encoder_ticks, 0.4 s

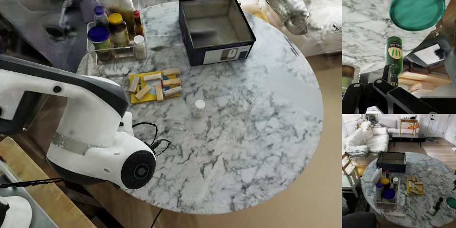R joints -51 -3 18 -149 44 115 -149, 352 -62 151, 5 67 -74, -100 8 1, 89. Camera 300 -388 774, 35 29 -89, 64 -77 1
1468,2017,2257,355,2544,3353,349,89

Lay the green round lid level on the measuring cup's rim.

done
